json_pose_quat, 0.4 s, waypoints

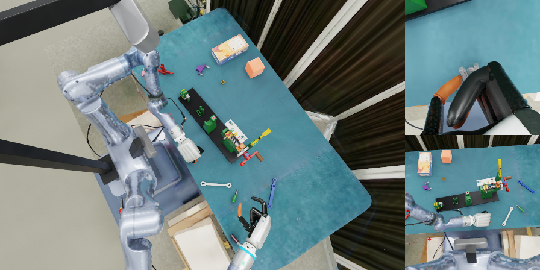R 302 -358 301, 10 100 0, 100 -10 0, 40, tips -39 90 119, -59 124 141, -43 77 79, -57 76 66, -73 78 56. L 236 -71 40, 5 0 -100, -12 -99 -1, 31, tips 14 93 121, 35 125 142, 30 83 80, 44 81 69, 59 84 56. Camera 197 -224 1051, 12 20 -97, 87 -50 0
{"right": {"position": [0.302, -0.358, 0.301], "rotation": [0.475, -0.523, -0.474, -0.525], "gripper": 0.040, "thumb": [-0.039, 0.090, 0.119], "index": [-0.059, 0.124, 0.141], "middle": [-0.043, 0.077, 0.079], "ring": [-0.057, 0.076, 0.066], "little": [-0.073, 0.078, 0.056]}, "left": {"position": [0.236, -0.071, 0.040], "rotation": [0.004, -0.998, 0.062, -0.027], "gripper": 0.031, "thumb": [0.014, 0.093, 0.121], "index": [0.035, 0.125, 0.142], "middle": [0.030, 0.083, 0.080], "ring": [0.044, 0.081, 0.069], "little": [0.059, 0.084, 0.056]}}

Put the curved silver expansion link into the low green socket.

{"right": {"gripper": 0.042, "thumb": [-0.039, 0.091, 0.118], "index": [-0.059, 0.123, 0.141]}, "left": {"position": [0.281, 0.047, 0.126], "rotation": [0.014, -0.982, 0.023, -0.185], "gripper": 0.000}}
